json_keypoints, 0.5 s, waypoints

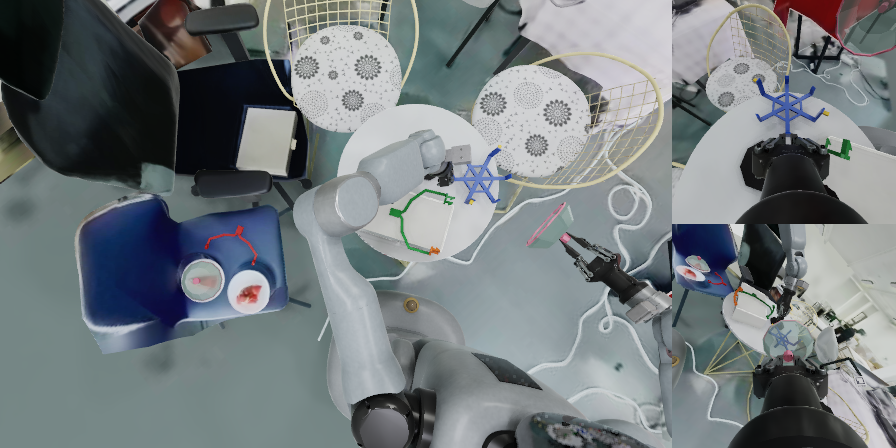R 415 -239 199, 61 61 -50, 75 -26 61, 24. L 558 38 57, 10 -48 -87, -98 -22 0, 12. Camera 221 327 1141, 12 2 -99, 20 -98 0
{"right": {"points": [341.4, -311.8, 258.9, 398.8, -233.1, 185.4, 431.5, -244.3, 211.9]}, "left": {"points": [545.4, 96.1, 161.1, 542.3, 34.8, 56.8, 573.4, 41.7, 56.7]}}

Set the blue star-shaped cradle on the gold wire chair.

{"right": {"points": [341.3, -311.7, 258.8, 407.6, -236.1, 192.5, 422.6, -241.2, 204.7]}, "left": {"points": [544.9, 95.3, 142.3, 548.6, 35.3, 38.0, 568.1, 39.6, 38.1]}}
